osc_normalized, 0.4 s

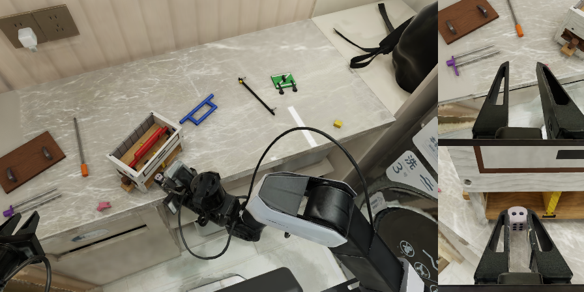R 402 51 40, 76 59 -27, 61 -79 -1, 17. L 326 281 190, 85 -16 -51, -19 -98 -1, 28. Camera 81 10 675, 49 -16 -85, -31 -95 0

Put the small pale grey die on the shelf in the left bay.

[0.027, 0.026, 0.000, -0.009, -0.012, 0.002, 1.00, 0.000, -0.001, 0.000, 0.000, 0.000, 0.001, 0.45]
